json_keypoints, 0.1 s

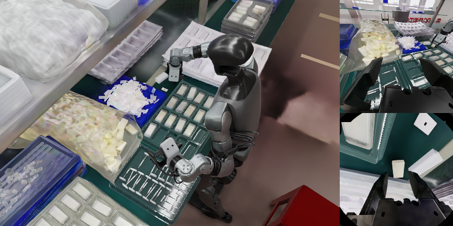R 372 -178 37, 16 -18 -97, 89 45 6, 43. L 153 286 177, 91 -33 -25, -33 -94 5, 82. Camera -164 703 1070, 32 -51 -80, -84 -54 0
{"right": {"points": [352.9, -156.0, 153.6, 343.9, -191.8, 35.1, 399.9, -163.4, 39.0]}, "left": {"points": [43.9, 325.8, 207.3, 136.0, 237.8, 179.5, 169.7, 333.7, 174.2]}}

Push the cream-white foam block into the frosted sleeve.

{"right": {"points": [352.8, -157.9, 153.6, 342.3, -193.9, 35.2, 399.4, -165.3, 38.7]}, "left": {"points": [43.9, 325.8, 207.3, 136.0, 237.8, 179.5, 169.7, 333.7, 174.3]}}
